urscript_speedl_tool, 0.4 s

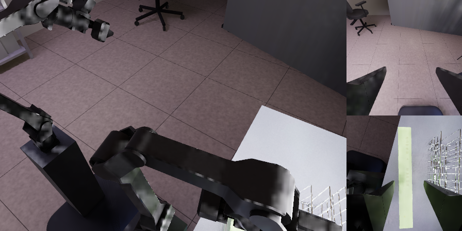R 153 525 178, 17 93 32, 95 -6 -31, 53. L -251 424 776, 47 61 64, 80 0 -60, 86. Camera 721, 0 75 66, 100 0 0

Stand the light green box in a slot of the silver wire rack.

speedl(in_tool([0.002, -0.012, 0.051, 0.11, 0.01, 0.00]), a=5) # right
rq_move(72) # right
speedl(in_tool([0.000, 0.000, 0.000, 0.00, 0.00, 0.00]), a=5) # left
rq_move(0) # left
